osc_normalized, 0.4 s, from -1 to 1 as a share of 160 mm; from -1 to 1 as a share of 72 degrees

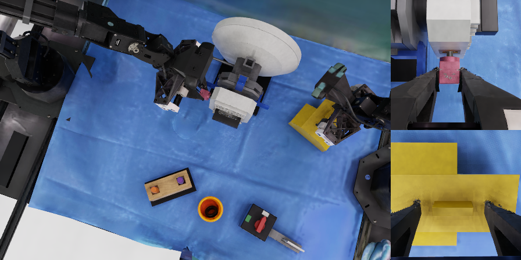R 118 -246 68, 15 22 -96, 92 -40 5, 58. L 48 66 164, -5 -64 -76, -100 9 -1, 17. Camera -185 8 911, 19 6 -98, 31 -95 0

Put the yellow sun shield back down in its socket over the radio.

[0.000, 0.000, 0.000, 0.001, 0.000, 0.004, 1.00, -0.006, -0.045, 0.000, -0.001, 0.002, 0.002, 1.00]
